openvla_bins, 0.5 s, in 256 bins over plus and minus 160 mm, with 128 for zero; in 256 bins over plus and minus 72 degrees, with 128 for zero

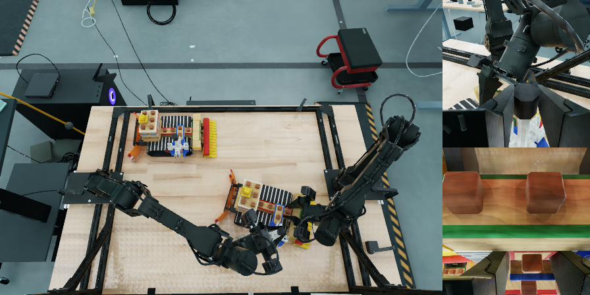R 230 228 931, -69 12 71, -29 86 -43, 31. L 174 249 777, 88 -23 41, 40 83 -39, 20. Camera 1016, 0 -43 -90

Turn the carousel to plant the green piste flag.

128 128 128 128 128 128 0 128 129 128 127 125 123 0
